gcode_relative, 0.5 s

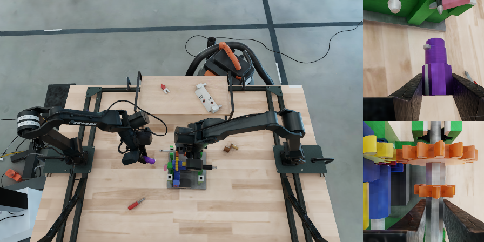R 9 -23 103, 3 29 -96, 100 -4 1, 16. L -20 166 92, -52 -41 -75, -84 12 52, 27. Camera -295 -10 1042, 43 2 -90, 0 -100 -2

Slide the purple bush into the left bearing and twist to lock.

T1 G91 G1 X0.0 Y0.0 Z0.0 A0.0 B0.0 C0.0 S0.2
T2 G91 G1 X20.4 Y-8.6 Z3.6 A-4.6 B-0.1 C5.3 S15.4
